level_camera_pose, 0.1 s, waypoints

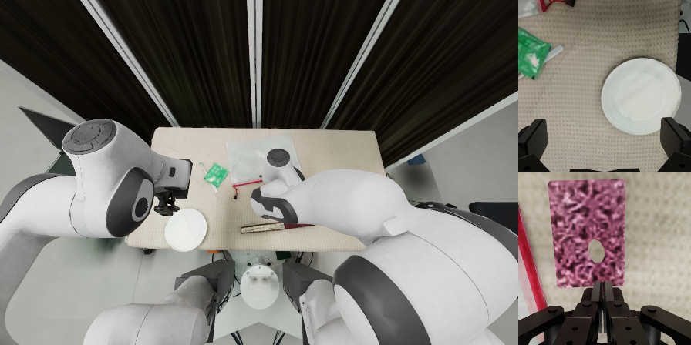R 55 833 236, -1 100 -1, 1 -1 -100, 1. L -243 559 143, -1 100 0, -2 0 -100, 85. Camera 866, 0 93 36, 100 0 0
R514708309499600499501499400001 L439640286499600500498500400085

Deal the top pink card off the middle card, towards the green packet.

R513711312500600500498500400000
